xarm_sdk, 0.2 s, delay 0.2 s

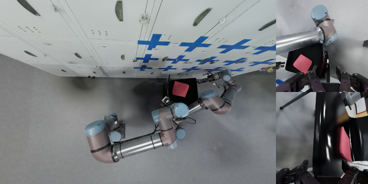R 524 -623 18, -23 72 -65, -4 66 75, 88. L 259 -144 418, 1 -19 -98, -26 95 -19, 53. Camera 301 202 1327, 9 -9 -99, -1 -100 9
right.set_servo_cartesian([523.7, -622.9, 17.7, 130.8, -7.3, -168.3])
right.set_gripper_position(850)
left.set_servo_cartesian([259.3, -144.0, 417.8, -169.1, -2.4, -164.9])
left.set_gripper_position(509)

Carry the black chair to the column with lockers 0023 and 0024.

right.set_servo_cartesian([520.2, -611.9, -2.1, 130.8, -7.3, -168.7])
right.set_gripper_position(749)
left.set_servo_cartesian([259.5, -146.4, 392.6, -169.0, -2.4, -164.9])
left.set_gripper_position(322)
